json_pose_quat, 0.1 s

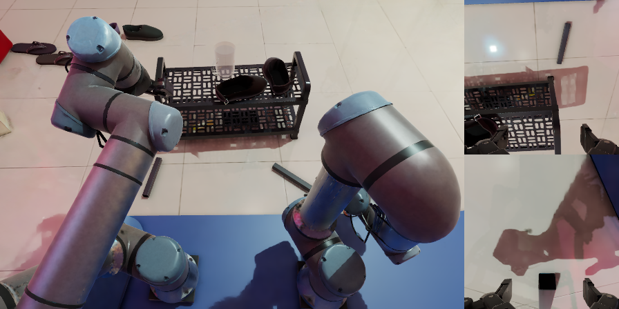R 340 -234 19, 41 59 -70, -82 58 1, 87. L 376 291 435, 48 0 -88, -2 100 -1, 88. Camera -177 37 985, 56 3 -83, 5 -100 0
{"right": {"position": [0.340, -0.234, 0.019], "rotation": [0.345, -0.422, 0.819, 0.182], "gripper": 0.087}, "left": {"position": [0.376, 0.291, 0.435], "rotation": [0.248, -0.009, 0.969, -0.002], "gripper": 0.088}}

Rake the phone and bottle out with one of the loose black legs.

{"right": {"position": [0.340, -0.234, 0.020], "gripper": 0.046}}
